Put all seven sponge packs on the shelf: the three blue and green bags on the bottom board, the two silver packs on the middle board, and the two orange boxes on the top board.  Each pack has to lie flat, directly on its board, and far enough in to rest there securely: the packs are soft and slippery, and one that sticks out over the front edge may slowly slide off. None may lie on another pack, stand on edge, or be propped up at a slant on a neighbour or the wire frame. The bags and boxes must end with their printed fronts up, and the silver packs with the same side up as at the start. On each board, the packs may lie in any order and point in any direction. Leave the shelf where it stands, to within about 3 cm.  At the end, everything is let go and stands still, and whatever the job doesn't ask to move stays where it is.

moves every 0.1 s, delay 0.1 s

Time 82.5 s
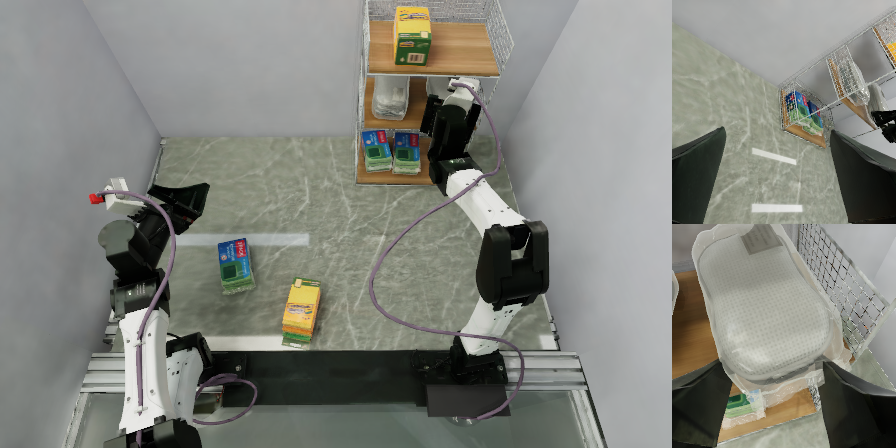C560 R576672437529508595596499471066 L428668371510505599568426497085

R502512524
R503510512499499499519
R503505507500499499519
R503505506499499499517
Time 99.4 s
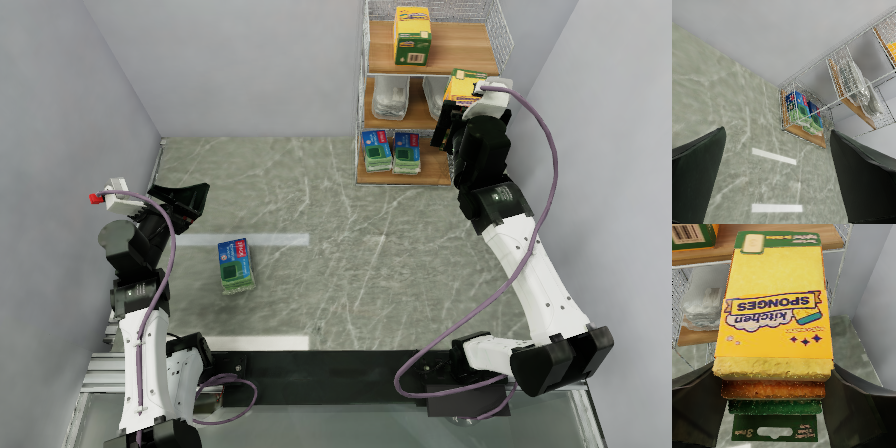C560 R570639400514505599599502486067 L428668371510505599568426497085

R503454515514487496490
R499459510513489496490
R495467505512491497490
R493470502511493497490
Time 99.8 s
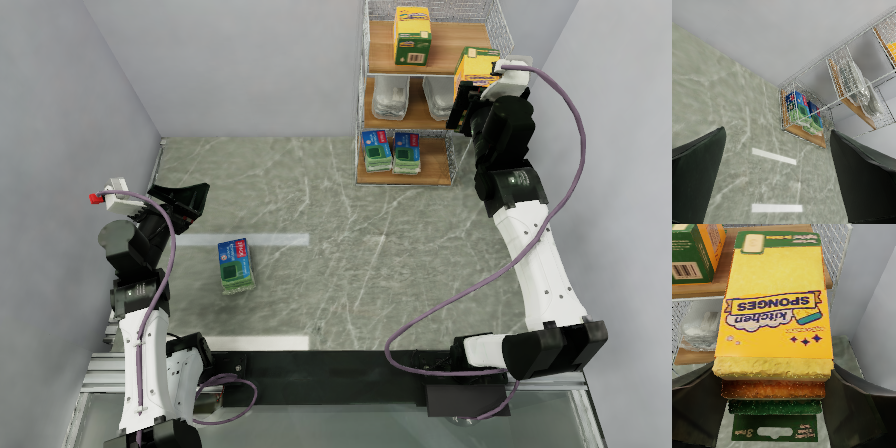C560 R574632405509501600600501491067 L428668371510505599568426497085

R494473501511494498490
R495473501511495498490
R495473501511495498490
R496473501511495498490
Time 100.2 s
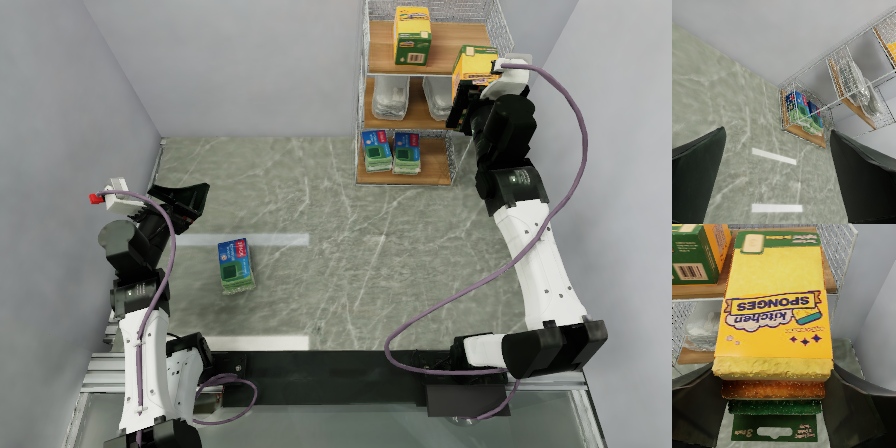C560 R574632405506501600600500494066 L428668371510505599568426497085

R497474500510496499490
R498477500509497499490
R499482499507499500490
R500488499505500500490
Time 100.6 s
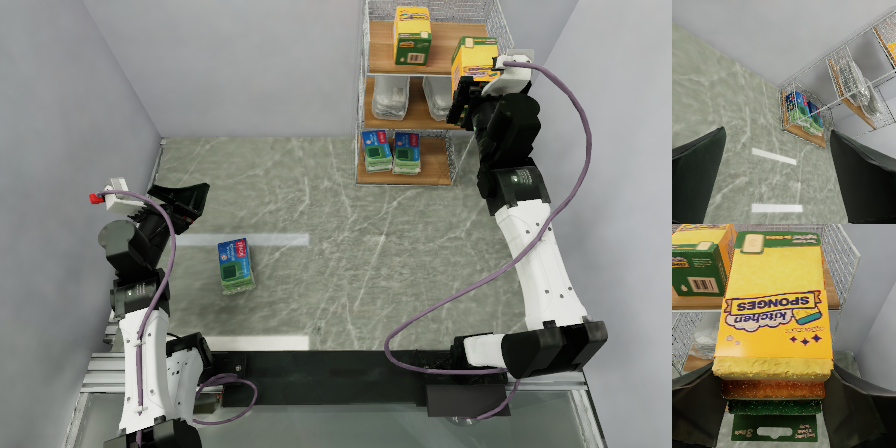C560 R572627406502493600600499498066 L428668371510505599568426497085

R501494499
R501498498
hold
R501501498
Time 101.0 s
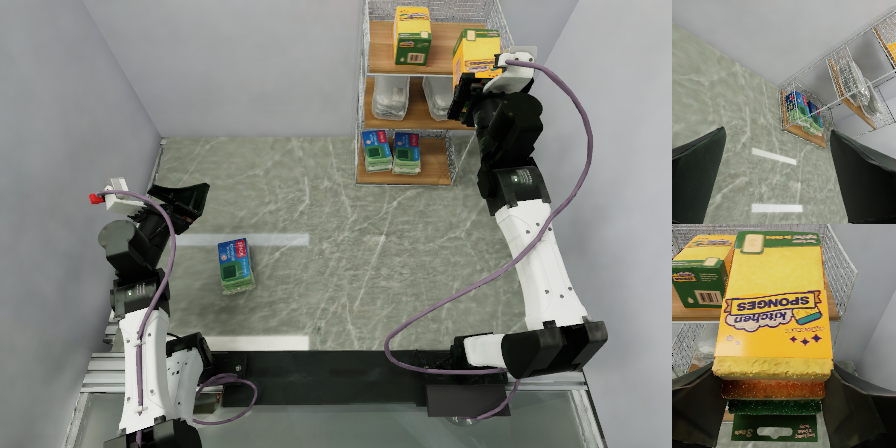C560 R572625406502491600600499498066 L428668371510505599568426497085

R501502498
R501501498
R501502499
R500502499
R500503500
R500503500
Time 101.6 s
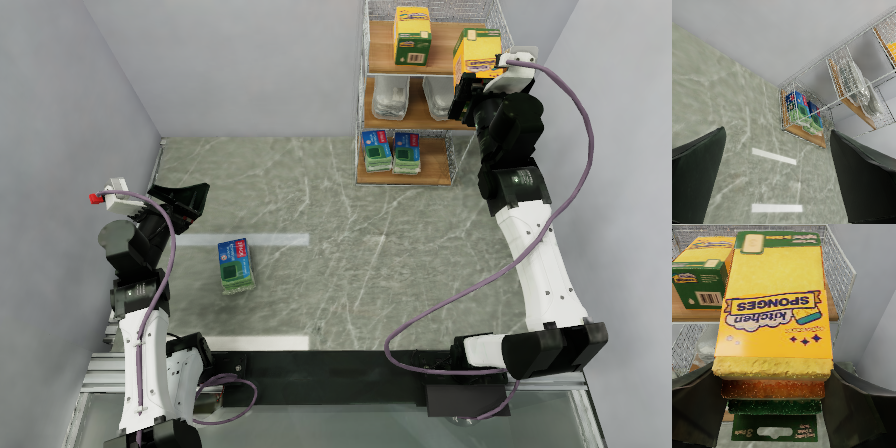C560 R573624405502490600600499498066 L428668371510505599568426497085

R501503500
R501503500
R500503500
R500503500
R500503500
R501502500
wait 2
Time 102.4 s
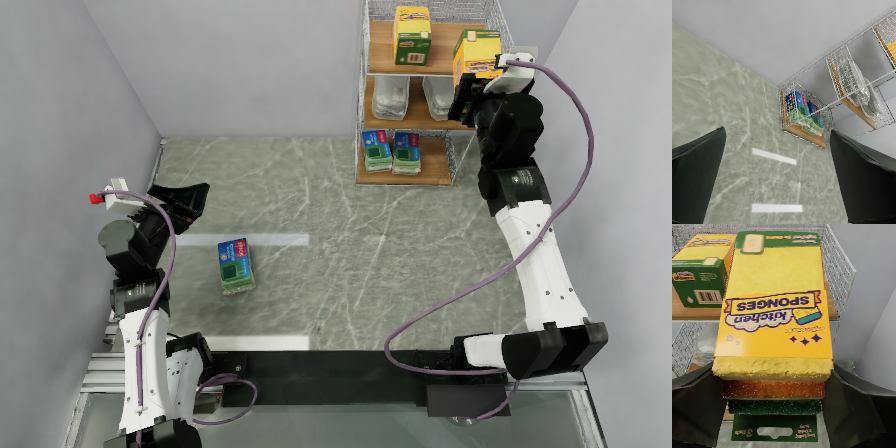C560 R573625405502491600600499498066 L428668371510505599568426497085

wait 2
R499501506500499500490
R499501512
R499501528500498500490
R499501545
R501502559
R499503564501497500490
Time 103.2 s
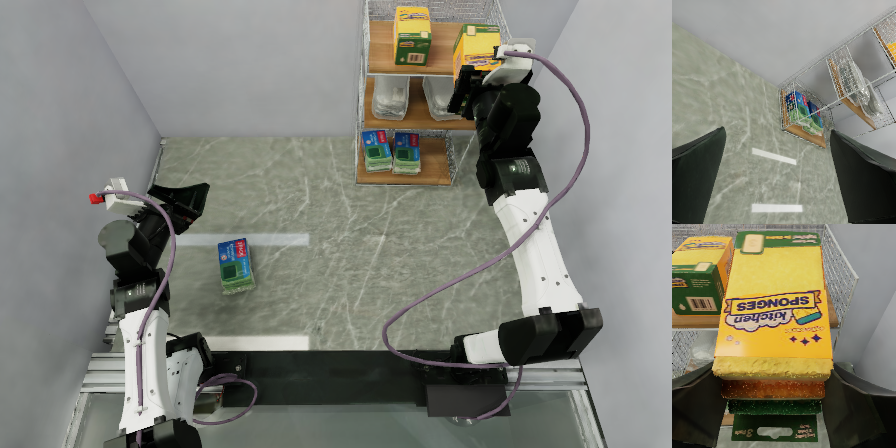C560 R574626415504493600600499496066 L428668371510505599568426497085

R498500563502496501490
R498494562504496501490
R498491561504496501490
R498493561504497501490
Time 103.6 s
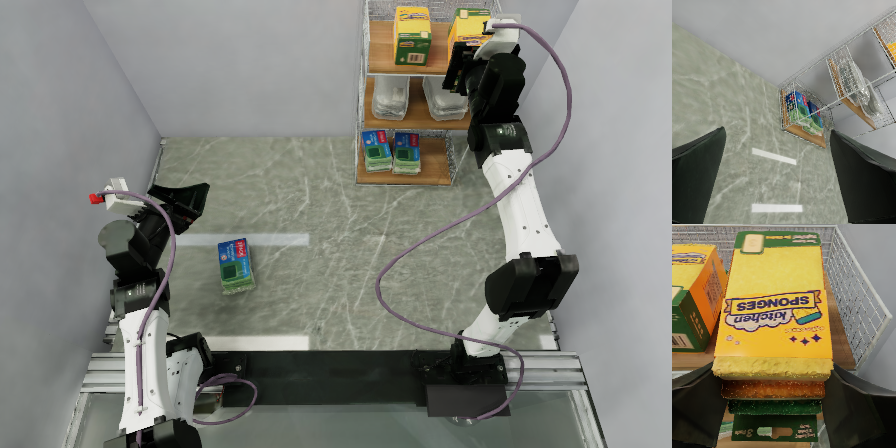C560 R575628432503494600600498497066 L428668371510505599568426497085

R498500555502497501490
R498509550500497501490
R498516535498497500490
R498517524498497500490
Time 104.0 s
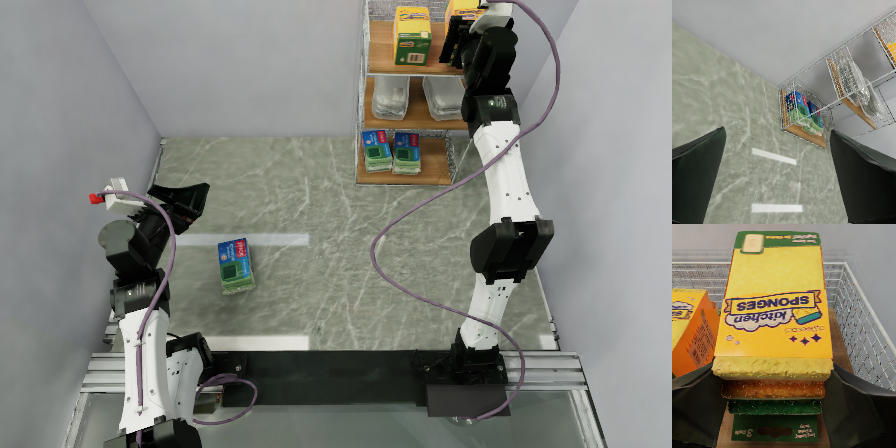C560 R575626449503490599600499497066 L428668371510505599568426497085

R498514512498497501519
R498506507499497501519
R498506507499498501516
R498507507
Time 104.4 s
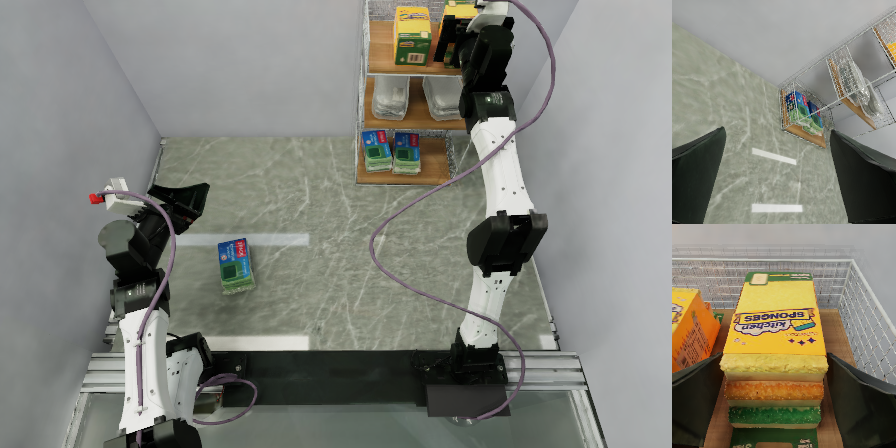C560 R575627452502490599600499498083 L428668371510505599568426497085

R498511507
R498513508497498501500
R498512507498498500500
R499509505
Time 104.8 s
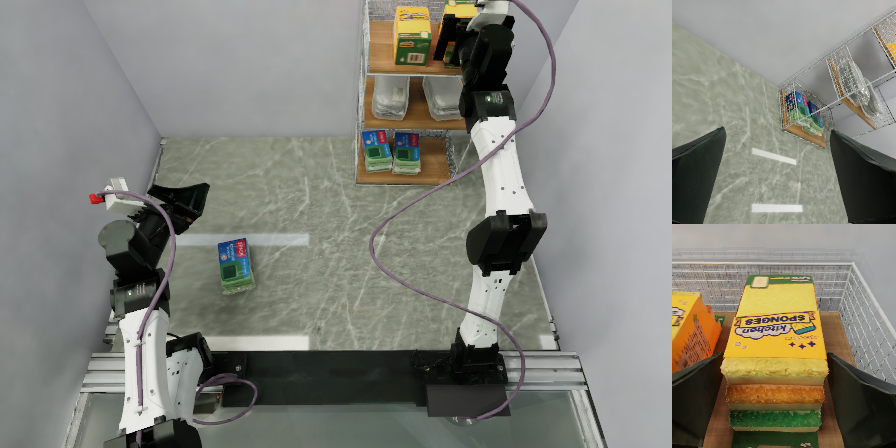C560 R575628453502490600600499498083 L428668371510505599568426497085

R500504501
hold
hold
hold
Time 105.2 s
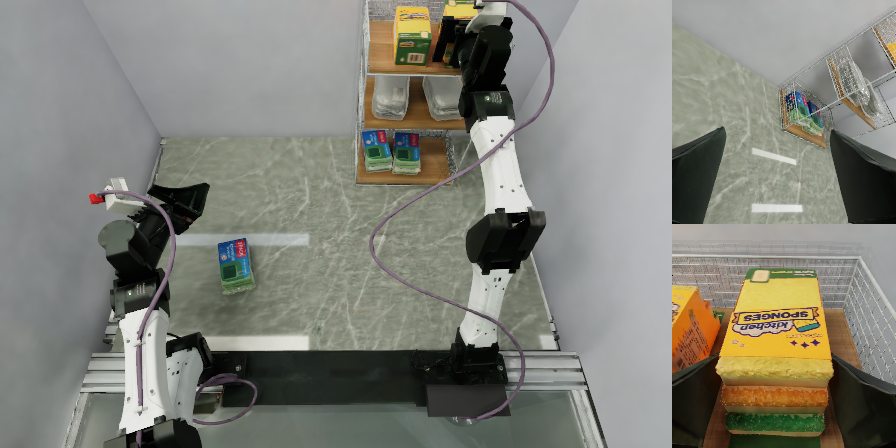C560 R574629454500491600600499500083 L428668371510505599568426497085

hold
hold
R500497499
R500494498
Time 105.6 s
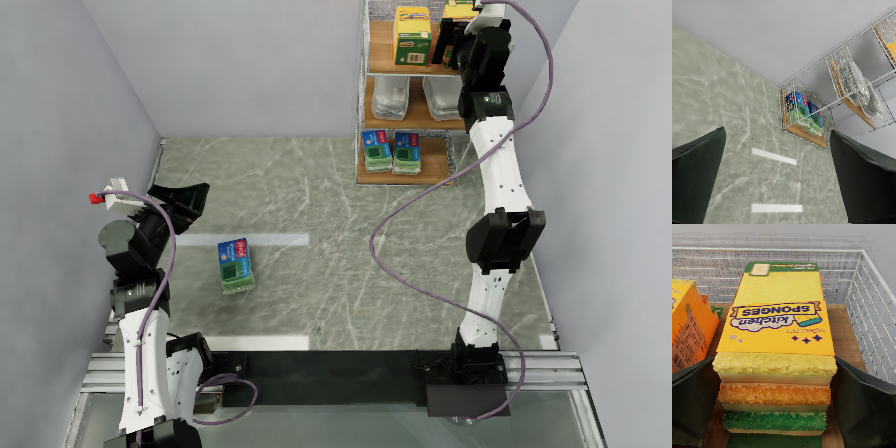C560 R574631454500493600600499500083 L428668371510505599568426497085

R500494498
R500494498
R500494498
R500495498
R500496498
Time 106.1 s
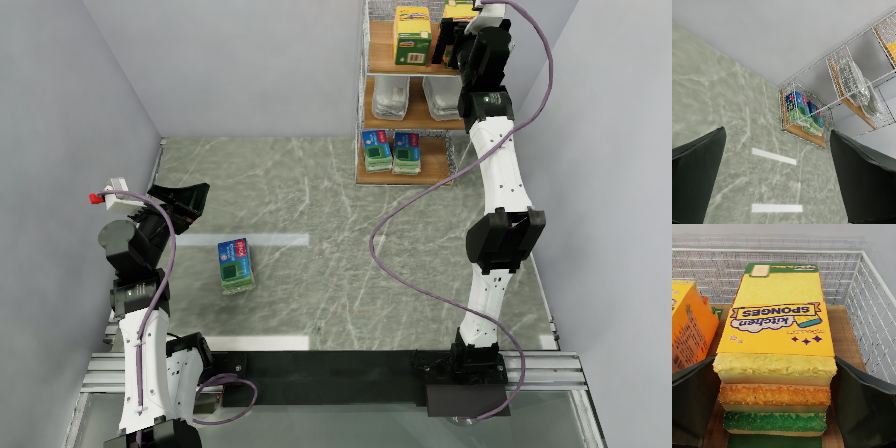C560 R574631454500492600600499500083 L428668371510505599568426497085

R500496498
R500496498
R500497498
R500497498
R500497498
R500497498
R500497499
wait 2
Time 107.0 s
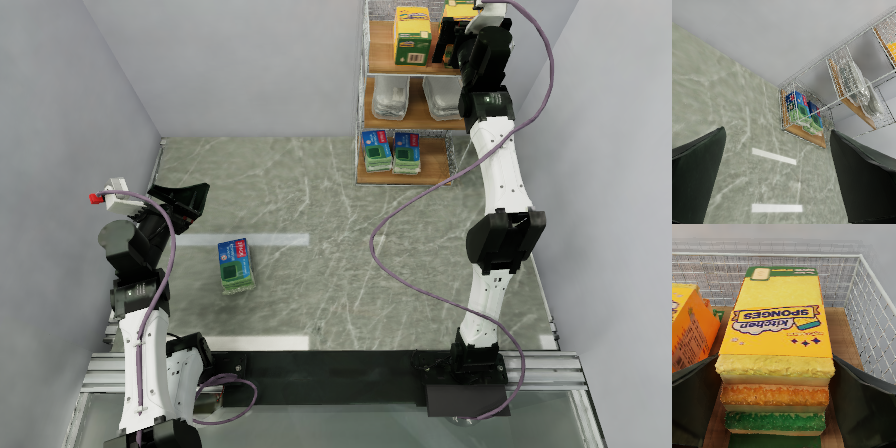C560 R574630454500491600600499500083 L428668371510505599568426497085

hold
R500499494
R500498487
R499497468
R499492453
R499486444
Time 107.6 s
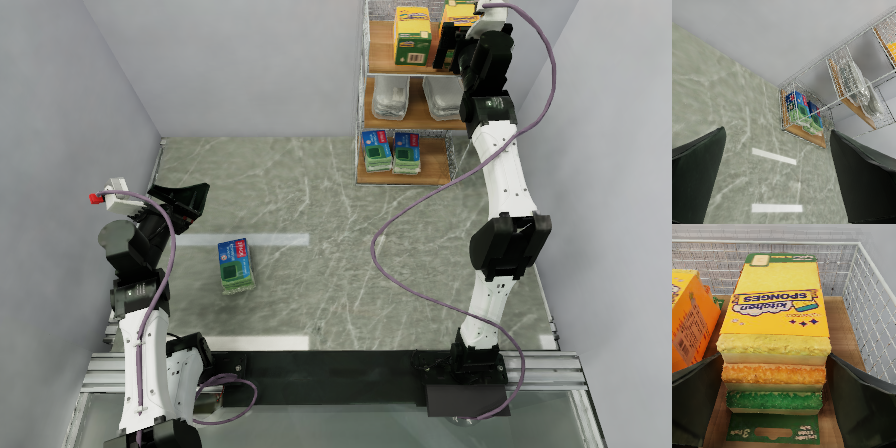C560 R575632448500495600600499500083 L428668371510505599568426497085

R497478443504500501500
R486489452502500501500
R475507462497499501500
R456534469491498501500
